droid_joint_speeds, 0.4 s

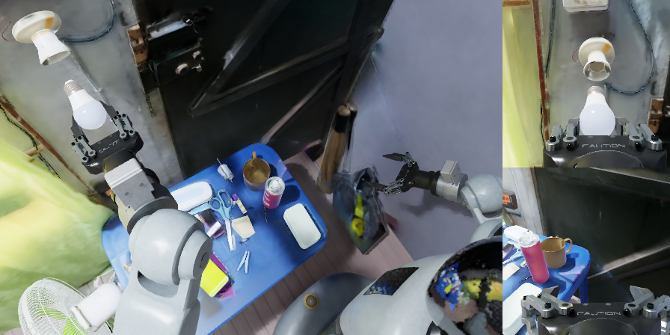R joints -106 80 73 136 13 -34 -46, 309 -319 241, 80 22 -55, 27 -96 2, 101. L joints -34 -32 24 -109 -116 41 -58, 635 237 732, 98 -8 -18, -8 -100 0, 49. Camera 206 248 1272, 31 -26 -92, -65 -76 0

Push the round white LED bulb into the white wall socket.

[0.00, 0.00, 0.00, 0.00, 0.00, 0.00, 0.00, 0.00, -0.21, -0.13, 0.20, 0.25, 0.06, 0.04, 0.16, 0.93]
